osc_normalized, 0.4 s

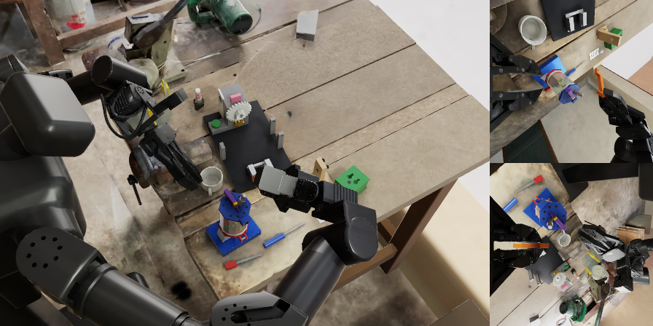R 444 -142 210, -11 71 -69, 67 57 47, 10. L 317 -22 139, 27 -79 -55, -59 -58 56, 26. Camera 103 -640 1211, 27 47 -84, 87 -49 0

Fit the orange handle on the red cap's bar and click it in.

[-0.079, -0.195, -0.076, 0.267, 0.315, -0.156, 1.00, 0.001, 0.000, 0.002, 0.000, 0.000, 0.000, 0.48]
